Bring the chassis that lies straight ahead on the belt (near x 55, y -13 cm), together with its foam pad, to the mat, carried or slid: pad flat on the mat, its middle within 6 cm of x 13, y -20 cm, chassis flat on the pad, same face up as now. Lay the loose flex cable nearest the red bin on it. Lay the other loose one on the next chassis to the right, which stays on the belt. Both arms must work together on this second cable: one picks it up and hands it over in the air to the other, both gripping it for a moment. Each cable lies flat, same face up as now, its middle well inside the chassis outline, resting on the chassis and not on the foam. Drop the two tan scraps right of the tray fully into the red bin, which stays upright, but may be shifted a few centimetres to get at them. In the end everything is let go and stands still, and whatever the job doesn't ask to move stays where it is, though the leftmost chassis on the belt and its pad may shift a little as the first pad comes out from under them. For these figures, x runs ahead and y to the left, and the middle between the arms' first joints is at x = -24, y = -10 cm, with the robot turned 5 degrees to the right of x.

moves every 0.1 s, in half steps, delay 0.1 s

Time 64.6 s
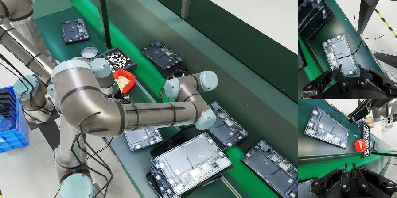C551 R526729448462576553454435560021 L468747427519598503402519499057

R503492505504496505500
R503492505503496505500
R502494504
R504494503503498505500
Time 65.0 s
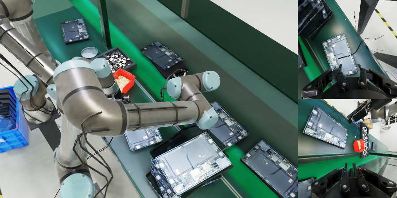C551 R526728449460574554454433558021 L468747427519598503402519499057

R504494503
R504494503504498503500
R504496503
R502496504504498503500
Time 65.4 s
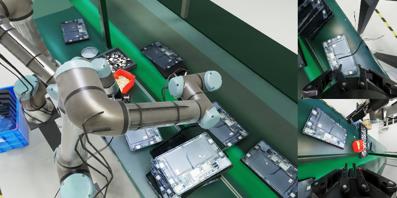C551 R527726449458573554455431557021 L468747427520598503402520499057

R502496504
R502496504503498505500
R502494504503498505500
R502496504
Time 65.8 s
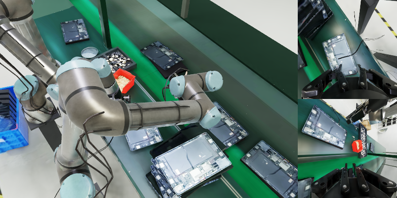C551 R527726450457572555455430556021 L468747427520598503402520499057

R504498503
hold
hold
hold
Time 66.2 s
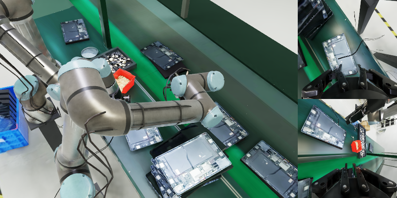C551 R527725450456571555456429555021 L468747427520598503402520499057

hold
L498508514501502502500
L494530556503504507500
L479562614504506513500
L459594673503508521500
L431618717501510526500
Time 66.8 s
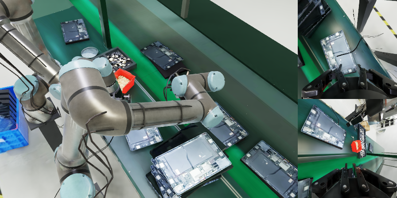C551 R527725450455571555456429555021 L467750433517598504401517501057

L437598679501508520500
L416602686497510521500
L401598678494510520500
L393594666492510520500
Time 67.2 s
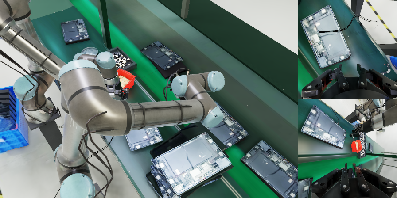C551 R527725450455571555456429555021 L458765460507600503400506505057

L405578634492508515500
L431552591494506510500
L457532554496504506500
L477516526
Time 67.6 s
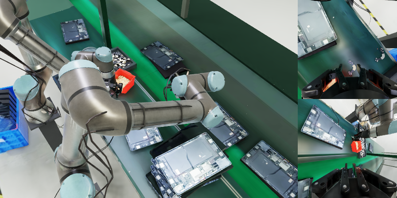C551 R527725450455571555456429555021 L448773474501600501400501508057

L488508512
L496504506
L497502504
hold
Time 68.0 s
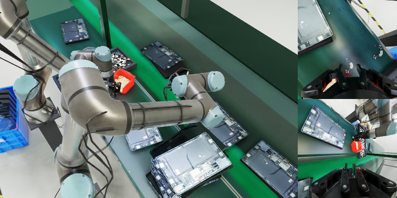C551 R527725450456571555456429555021 L446774476500600500400500509057

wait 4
L501504497
L499512498
L496516497
L496516497
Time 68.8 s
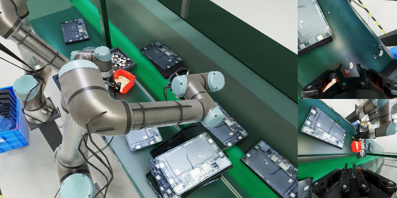C551 R527725450456571555456429555021 L446775476500600500400500509057

L497512499
L499506498
hold
hold
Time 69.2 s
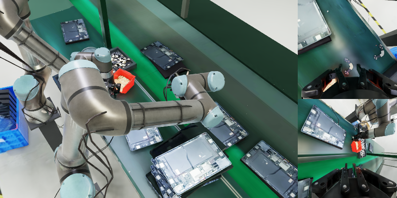C551 R527725450456571555456429555021 L445776476500600500400500509057

hold
L500500500500500500460
L500500500500500500460
L500500500500500500460
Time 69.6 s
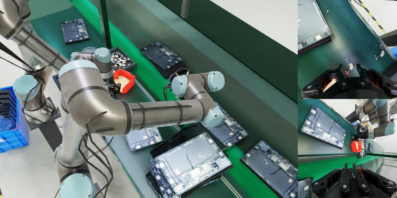C551 R527725450456571555456429555021 L445776476500600500400500509057

hold
L500486500500500500460
L500472500500500500460
L508452489500500500460
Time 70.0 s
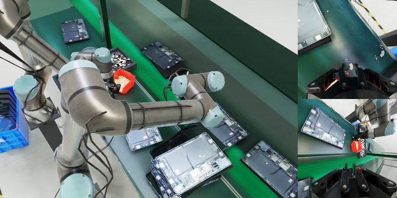C551 R527725450456571555456429555021 L445776476500600500400500509040

L519434480500500500460
L534420464
L545408450
L537426458
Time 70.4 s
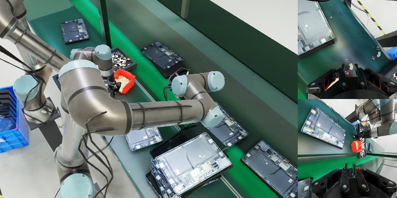C551 R527725450456571555456429555021 L448768473499600500400499509040

L527446469
L516466481
L508482489
L505490496
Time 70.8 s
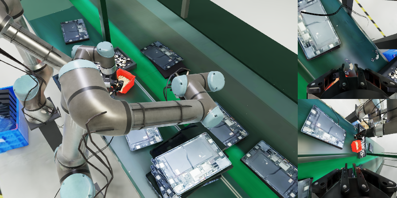C551 R527725450456571555456429555021 L451762470499600500400499509040

hold
L499504503
L497506504
L497506504
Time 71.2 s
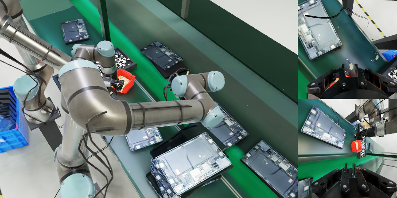C551 R527725450456571555456429555021 L452761469499600500400499509040

L497506504
L497506504
L498504501
L498502501
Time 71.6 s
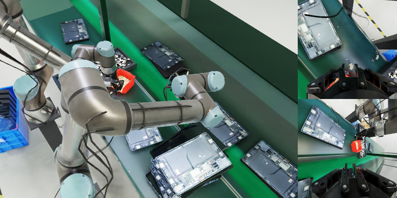C551 R527725450456571555456429555021 L451761469500600500400500509040

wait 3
L527500478500504500490
L593504422500512500490
L674516339499524498490
L661516350499522498490
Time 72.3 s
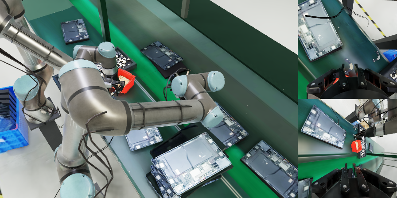C551 R527725450456571555456429555021 L457762465499600500401499512040

L696534284499530498490
L644530329499522498490
L650544290500526500490
L623544308500522500490
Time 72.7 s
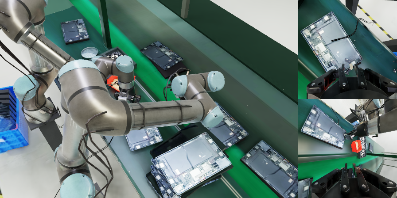C551 R527725450456571555456429555021 L476765445500600500402500522040

L590536350500516500490
L558524399500510500490
L530514443
L517506470
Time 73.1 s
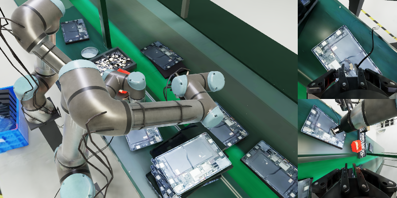C551 R527725450456571555456429555021 L488770425499600500404499529040

L508502485
L505500493
L503500496
hold
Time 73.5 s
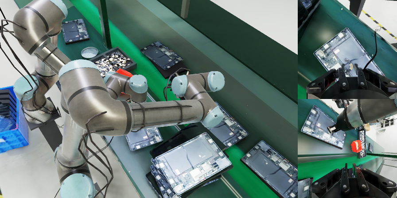C551 R527725450456571555456429555021 L489770424499600500404499529040

hold
hold
hold
L499498503500500500516
L499498503500500500516
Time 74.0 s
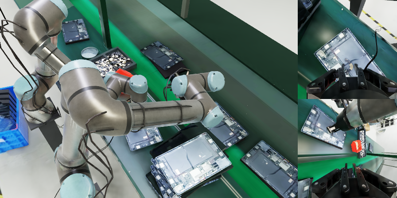C551 R527725450456571555456429555021 L490770423500600500404500529040

L499498503500500500516
L499498503500500500516
L498490501500500500516
L498480501
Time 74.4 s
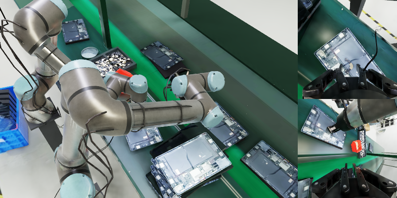C551 R527725450456571555456429555021 L490770424500600500404500529055

L500472500
L500464500
L504470498
L504478498
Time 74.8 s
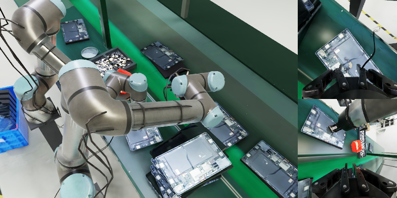C551 R527725450456571555456429555021 L489767424499600500404499529056

L503486496
L501492497
L501496497
hold
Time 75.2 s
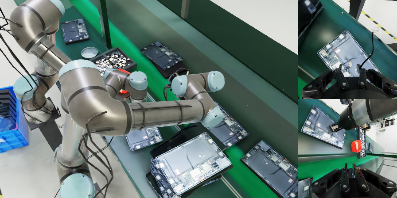C551 R527725450456571555456429555021 L489765424499600500404499529056

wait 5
L491500509
L463494533500504500500
L417488568500508500500
L363486608500514500500
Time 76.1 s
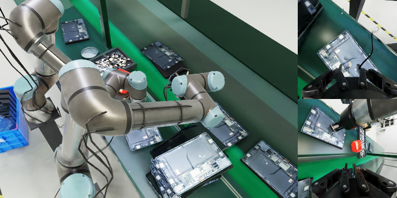C551 R527725450456571555456429555021 L488765425500600500405500530056

L312490639500518500500
L265500662500520500500
L307504630500516500500
L284520632500518500500
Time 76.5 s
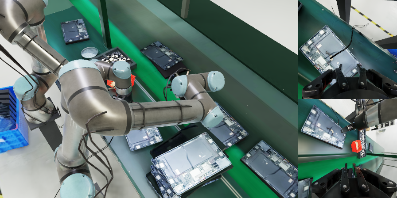C551 R527725450456571555456429555021 L468763440500600500407500536056

L271536628500518500500
L315534600500514500500
L303548599500516500500
L308556590500514500500
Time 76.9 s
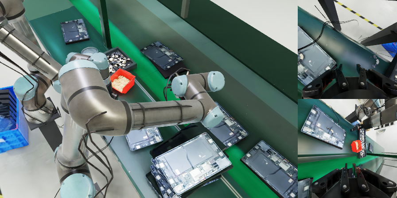C551 R527725450456571555456429555021 L443766454500600500409500542056

L317560581500514500500
L349554564500512500500
L394540542500508500500
L436524524
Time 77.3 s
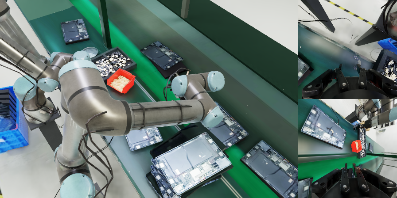C551 R527725450456571555456429555021 L422772464500600500412500548056

L466514512
L483508506
L491504504
L495502503
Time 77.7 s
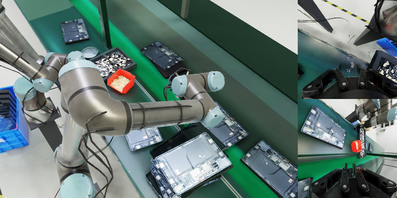C551 R527725450456571555456429555021 L416774466500600500413500549056

L496502502
hold
hold
hold
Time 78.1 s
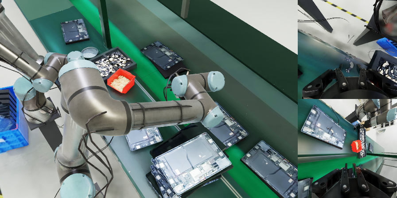C551 R527725450456571555456429555021 L416774466500600500413500549056

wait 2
L500504500
L495512498
L492518497
L492516497
L493512499
L496506500
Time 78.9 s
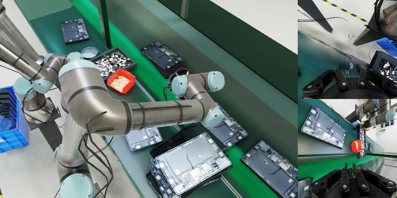C551 R527725450456571555456429555021 L415776466500600500413500549056

L497504499
hold
hold
L500500500500502500460
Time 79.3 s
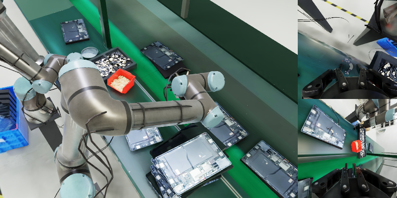C551 R527725450456571555456429555021 L415776466500600500413500549056

L500500500500502500460
L500500500500502500460
hold
L500484500500500500460
